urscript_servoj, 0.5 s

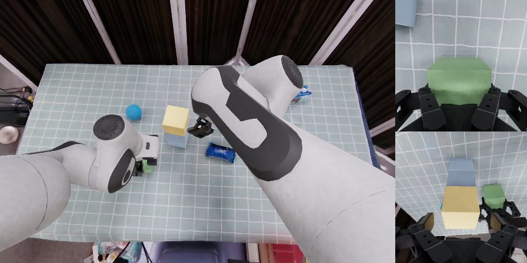R joints 18 3 1 -129 49 136 35, 515 17 237, 5 57 -82, -100 9 0, 85. L joints -1 6 -6 -154 2 161 31, 407 195 52, 0 0 -100, -100 -9 0, 58. Camera 236 -17 842, 36 3 -93, 9 -100 1
servoj([0.3144, 0.0495, 0.0152, -2.2434, 0.8472, 2.3717, 0.6060]) # right
rq_move(0) # right
servoj([-0.0159, 0.1125, -0.1089, -2.6916, 0.0270, 2.8015, 0.5477]) # left
rq_move(81) # left

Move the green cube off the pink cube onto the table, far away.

servoj([0.3149, 0.0429, 0.0151, -2.2492, 0.8473, 2.3704, 0.6080]) # right
servoj([-0.0129, 0.1074, -0.1141, -2.7043, 0.0250, 2.8119, 0.5541]) # left
rq_move(202) # left
